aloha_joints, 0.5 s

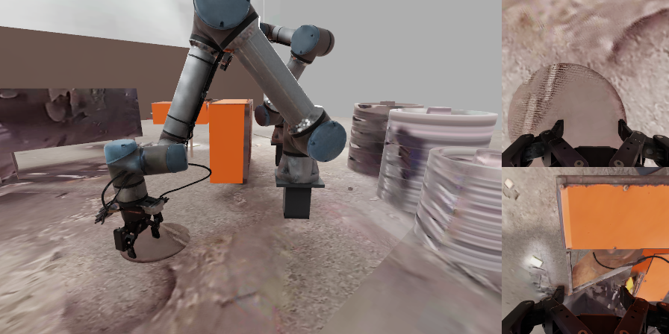R joints 44 -127 111 -94 -70 -42, 371 -384 562, 47 1 -88, 0 100 1, 88. L joints 105 -49 116 -154 -94 36, 473 566 8, -2 -8 -100, 34 94 -8, 88. Camera 128 1172 453, 5 -95 -30, -100 -5 0
[1.833, -0.861, 2.025, -2.681, -1.634, 0.625, 1.00, 0.767, -2.209, 1.929, -1.634, -1.221, -0.733, 1.00]

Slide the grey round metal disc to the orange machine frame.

[1.828, -0.866, 2.027, -2.671, -1.638, 0.622, 1.00, 0.767, -2.209, 1.929, -1.634, -1.221, -0.733, 1.00]
